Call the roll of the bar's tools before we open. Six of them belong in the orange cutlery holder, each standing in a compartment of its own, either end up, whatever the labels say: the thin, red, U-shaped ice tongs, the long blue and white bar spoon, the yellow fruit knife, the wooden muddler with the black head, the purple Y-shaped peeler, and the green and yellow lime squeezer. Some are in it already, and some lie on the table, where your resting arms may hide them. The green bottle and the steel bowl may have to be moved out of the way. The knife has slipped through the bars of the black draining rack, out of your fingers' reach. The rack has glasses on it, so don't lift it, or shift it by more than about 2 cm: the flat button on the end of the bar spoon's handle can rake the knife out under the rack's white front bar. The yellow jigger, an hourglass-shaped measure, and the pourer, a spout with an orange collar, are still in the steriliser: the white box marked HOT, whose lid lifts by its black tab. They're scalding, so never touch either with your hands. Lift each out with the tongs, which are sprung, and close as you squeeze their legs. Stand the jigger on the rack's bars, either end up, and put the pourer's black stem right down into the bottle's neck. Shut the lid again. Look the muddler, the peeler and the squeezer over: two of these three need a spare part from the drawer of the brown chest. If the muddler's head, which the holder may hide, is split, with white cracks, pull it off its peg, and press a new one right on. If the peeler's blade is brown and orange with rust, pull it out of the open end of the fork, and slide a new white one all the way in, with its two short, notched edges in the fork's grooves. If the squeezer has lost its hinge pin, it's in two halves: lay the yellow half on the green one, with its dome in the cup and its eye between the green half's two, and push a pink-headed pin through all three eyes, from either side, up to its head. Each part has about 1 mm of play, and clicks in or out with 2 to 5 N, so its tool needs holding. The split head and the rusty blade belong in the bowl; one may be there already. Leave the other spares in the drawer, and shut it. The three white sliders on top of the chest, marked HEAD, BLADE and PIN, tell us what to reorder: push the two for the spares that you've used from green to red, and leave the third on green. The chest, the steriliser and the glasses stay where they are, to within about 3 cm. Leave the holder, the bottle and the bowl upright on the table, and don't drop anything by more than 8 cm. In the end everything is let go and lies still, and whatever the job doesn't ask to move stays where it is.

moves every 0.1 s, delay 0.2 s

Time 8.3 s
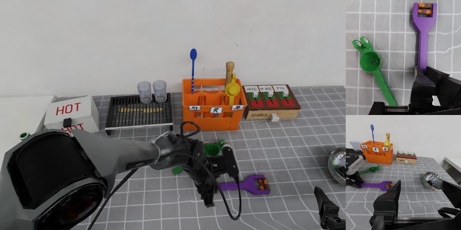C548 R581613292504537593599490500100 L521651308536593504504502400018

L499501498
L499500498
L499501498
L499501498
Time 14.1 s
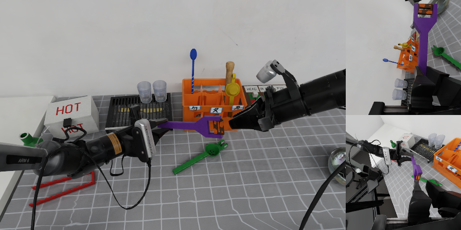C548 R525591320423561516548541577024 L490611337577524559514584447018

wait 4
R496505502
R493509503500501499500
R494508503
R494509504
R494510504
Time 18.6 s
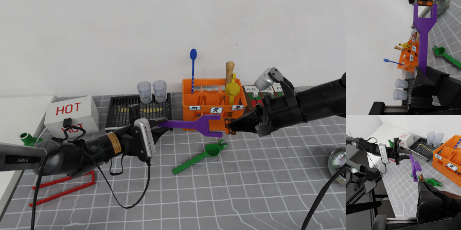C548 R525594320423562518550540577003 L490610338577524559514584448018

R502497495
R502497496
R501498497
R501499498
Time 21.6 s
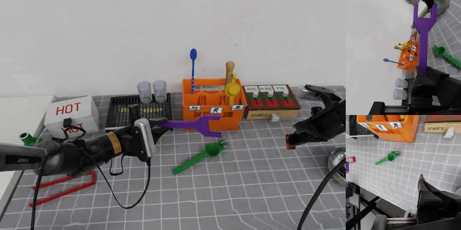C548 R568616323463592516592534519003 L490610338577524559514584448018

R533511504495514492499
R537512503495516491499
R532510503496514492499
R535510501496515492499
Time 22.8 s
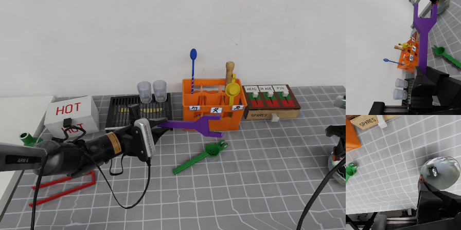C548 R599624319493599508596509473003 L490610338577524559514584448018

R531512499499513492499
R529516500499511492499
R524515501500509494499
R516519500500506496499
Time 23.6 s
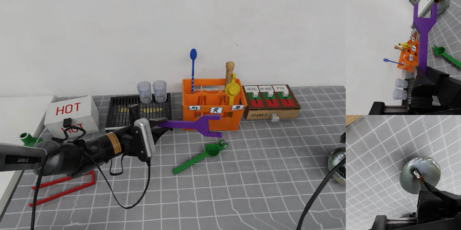C548 R614631316507600503589496455003 L490610338577524559514584448018

R504513503
R503513503
R503513503
R502514502
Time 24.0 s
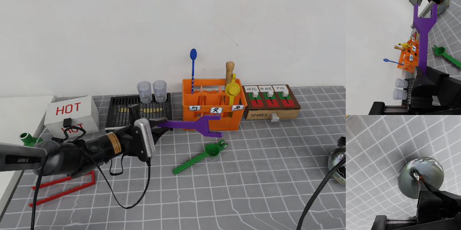C548 R615635316508600504589495454003 L490610338577524559514584448018

R502513502
R502510502
R502508502
R502506502
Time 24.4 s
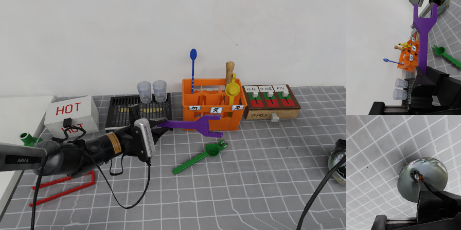C548 R615637316508600504589495454003 L490610338577524559514584448018

R502506502
R502506502
R502506502
R501505501
R500503501
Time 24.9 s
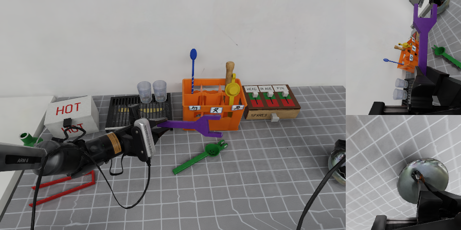C548 R615638317508600504588495454003 L490610338577524559514584448018

hold
hold
hold
R500500500500499500517
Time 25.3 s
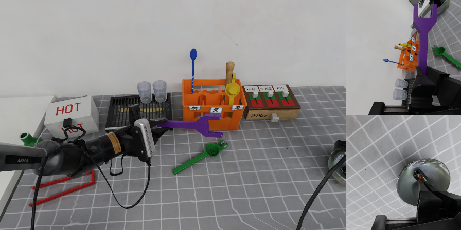C548 R616639317508600504588495453003 L490610338577524559514584448018

R500500500500499500517
R500500500500499500511
hold
hold
hold
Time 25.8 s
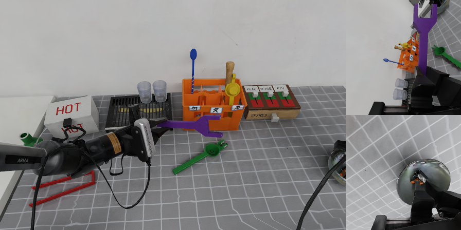C548 R616639317508600504588494453018 L490610338577524559514584448018

hold
hold
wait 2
R499493500
R499486500
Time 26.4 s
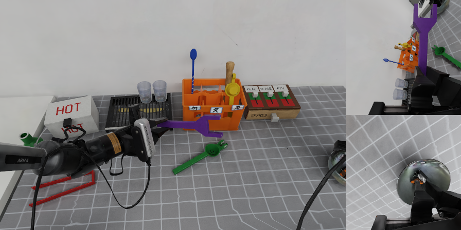C548 R616639317508600504588494453018 L490610338577524559514584448018

R497473503501499500500
R495462508503498500500
R492466520508496499500
R489474530512494498500
R486485539515492497500
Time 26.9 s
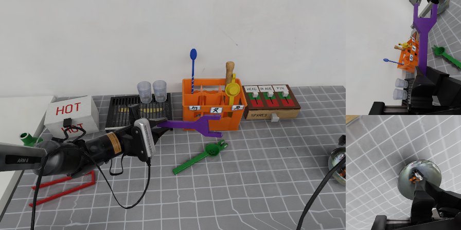C548 R616632318510599506589494455018 L490610338577524559514584448018

R485490546518490496500
R489492536515493497500
R486492536515493497500
R482494537516492498500
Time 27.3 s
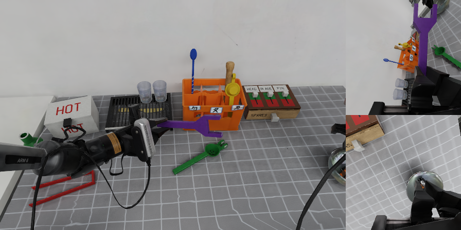C548 R612628328512597520593496463018 L490610338577524559514584448018

R485496528512494499500
R481498528513493499528
R476501530514492499528
R480502525512494499515
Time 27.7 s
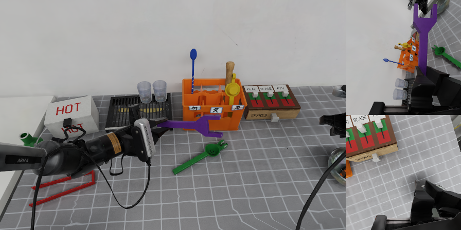C548 R608627338513593536596498470025 L490610338577524559514584448018

R476504527512493499500
R472506529514492499500
R475506525512493500500
R472508524512493500500
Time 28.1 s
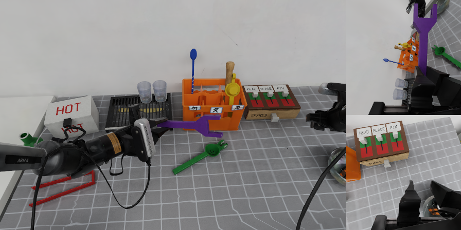C548 R601628346511587548598500479046 L490610338577524559514584448018

R470509524512492500500
R471509523512493500500
R473509519510493500500
R477507515509494500500
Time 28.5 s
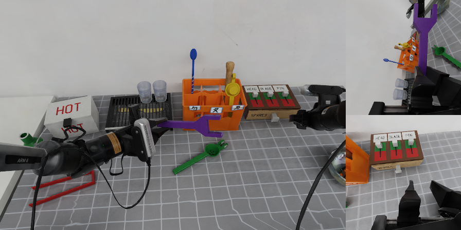C548 R592632354507580560599501488046 L490610338577524559514584448018

R481506512507496500500
R485504510506497500500
R488503508505498500500
R491502506504498500500
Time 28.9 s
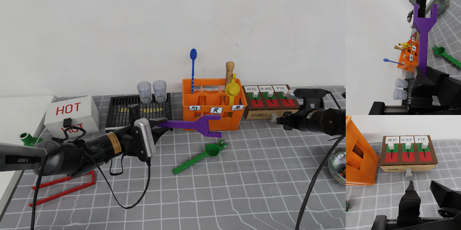C548 R585635358502575566600500496046 L490610338577524559514584448018

R491502505504498501500
R491502504504499501500
R490502504504499501500
R490502504503498501500
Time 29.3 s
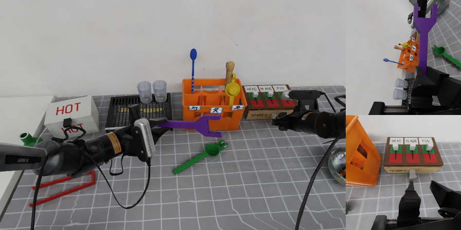C548 R583636359501572569600500498046 L490610338577524559514584448018

R492501504
R495500503
R496499503
R497499502
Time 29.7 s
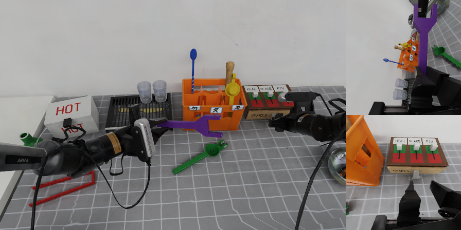C548 R580637360500571570600500501046 L490610338577524559514584448018

R497499502
R498499502
R498499502
hold
hold
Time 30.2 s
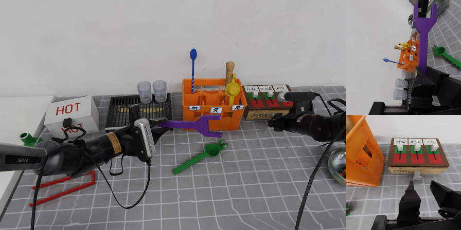C548 R580637360499571571600501500046 L490610338577524559514584448018

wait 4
R500505506
R499510512
R499508511
R500507512
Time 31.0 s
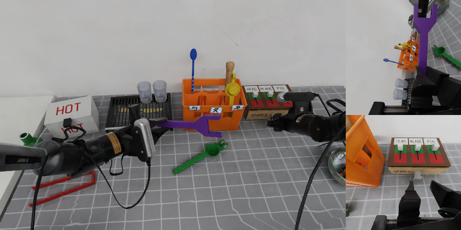C548 R580638361499571571600501500046 L490610338577524559514584448018

R500506512
R500506512
R500505510
R500505509
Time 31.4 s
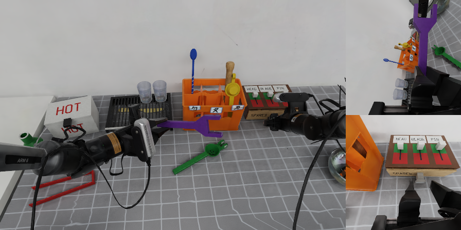C548 R579642364499571570600501501046 L490610338577524559514584448018

R501502507
R501502507
R501502508
R501503508
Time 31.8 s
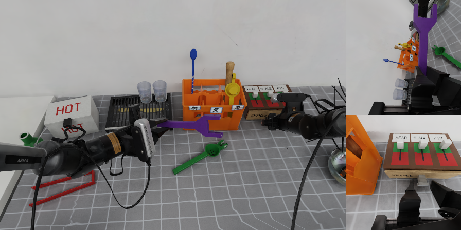C548 R579644366499571570600501501046 L490610338577524559514584448018

R501502506
R501500504
R500498503
R500497503
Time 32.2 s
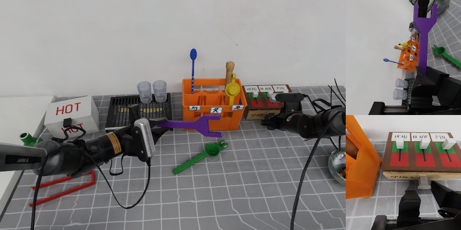C548 R579645368499571570600501501046 L490610338577524559514584448018

R501497503
R501498502
hold
hold
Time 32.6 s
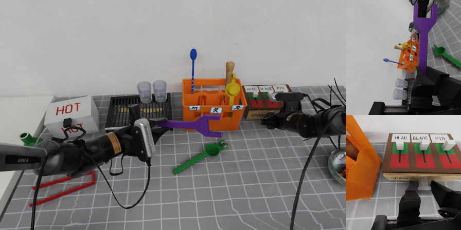C548 R579645369499571571600501501046 L490610338577524559514584448018

hold
R500500500501500499467
R500500500501500499467
R500500500500500500480
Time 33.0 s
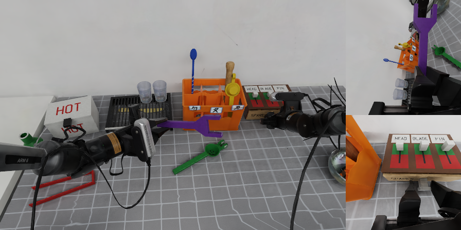C548 R579645369499570571600501501039 L490610338577524559514584448018

R500501499500500500491
R500501499500500500491
R500501499500500500491
R500501492
R500502485
R501502474
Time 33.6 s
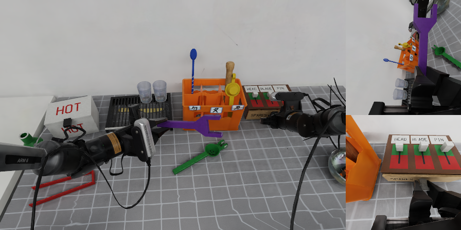C548 R579645369499570572600501500022 L490610338577524559514584448018

R501503465
R501503461
R500503461
R500502472
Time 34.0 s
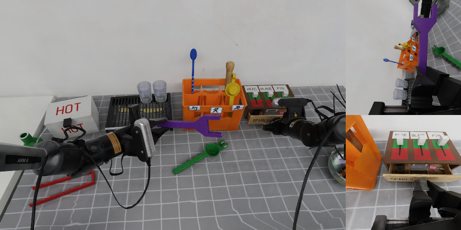C548 R579645362500569573600500500022 L490610338577524559514584448018

R500502475
R500502477
R501502477
R501502480
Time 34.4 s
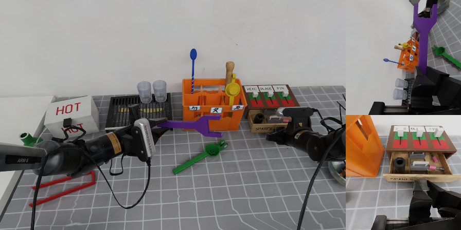C548 R579645353500569573600500500022 L490610338577524559514584448018

R501502486
R501502488
R501502487
R501502486
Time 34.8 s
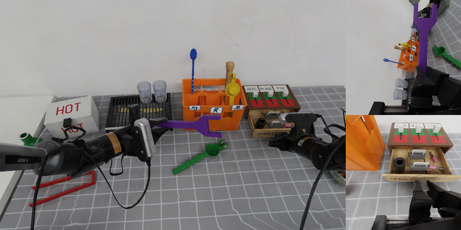C548 R579645348499569573600500500022 L490610338577524559514584448018

R501502486
R501502487
R501502488
R501502490
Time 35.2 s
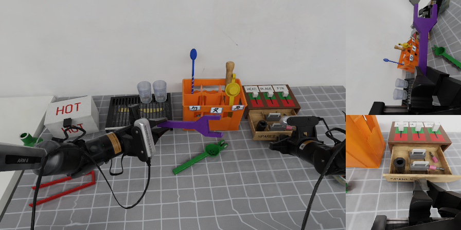C548 R579645346499569573600500500022 L490610338577524559514584448018

R501502493
R501502494
R501502494
R501502494
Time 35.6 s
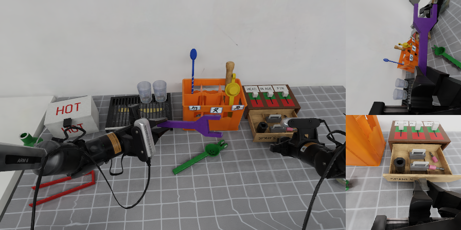C548 R579645344499569573600500500022 L490610338577524559514584448018

R501502494
R501502495
R501501497
R501501498
R500501498
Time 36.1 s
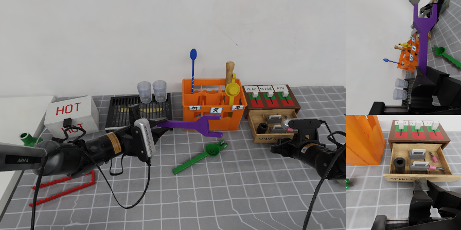C548 R579645343499569573600500501022 L490610338577524559514584448018

R500501499
hold
hold
R500501499499500500521
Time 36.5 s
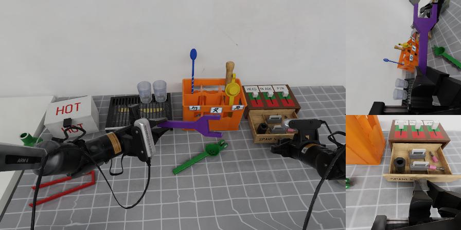C548 R579645343499569572600500501022 L490610338577524559514584448018

R500501500499500500521
R500500500500500500514
R500498503
R500497503
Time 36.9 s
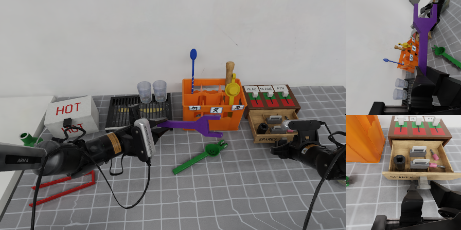C548 R579646342499571571600500501041 L490610338577524559514584448018

R500497503
R500497503
R500498503
R500498502
R500499502
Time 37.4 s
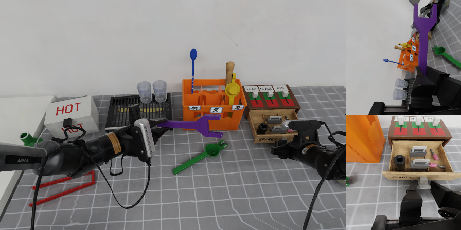C548 R579645342499570571600500501042 L490610338577524559514584448018

hold
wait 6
R500493497
R500486494
R500474488499499499500
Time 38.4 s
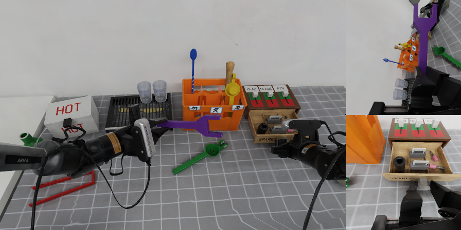C548 R579645343499570572600500501042 L490610338577524559514584448018

R500468483497499499500
R501475488495496495500
R501484497493492492500
R501492508491488488500
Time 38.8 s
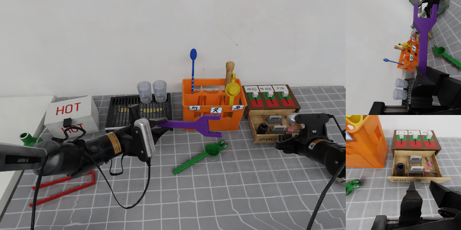C548 R579635341499568573600500501042 L490610338577524559514584448018

R501493516491486486500
R500494519491484484500
R500497518490484484500
R501499515489483485480
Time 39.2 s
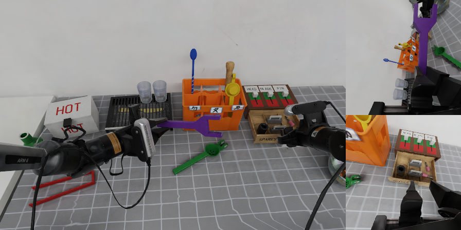C548 R580631345499573568598489514042 L490610338577524559514584448018

R501498513489483486480
R499498510488482487490
R499499508488482489500
R498500505488482491500
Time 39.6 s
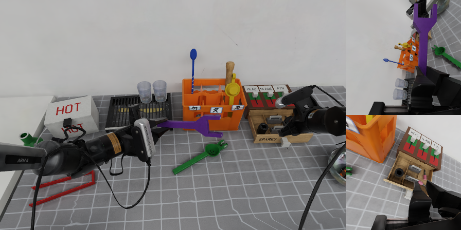C548 R580629351500579561590474535023 L490610338577524559514584448018

R499501504488481491500
R498502502487481492500
R497502501487481492500
R497503500487481492500
